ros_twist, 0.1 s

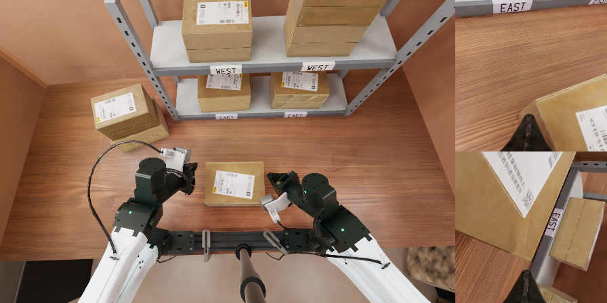R 194 -104 129, 62 56 -56, 41 38 83, 0. L 229 134 142, 62 -48 -62, -42 -87 26, 0. Camera 50 10 786, 33 3 -94, -2 -100 -4

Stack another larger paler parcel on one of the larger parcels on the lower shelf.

right_twist: {linear: {x: 0.000, y: 0.000, z: 0.000}, angular: {x: 0.01, y: 0.02, z: 0.00}}
right_gripper: {position: 0.000}
left_twist: {linear: {x: 0.000, y: 0.000, z: 0.000}, angular: {x: -0.03, y: -0.01, z: -0.01}}
left_gripper: {position: 0.000}
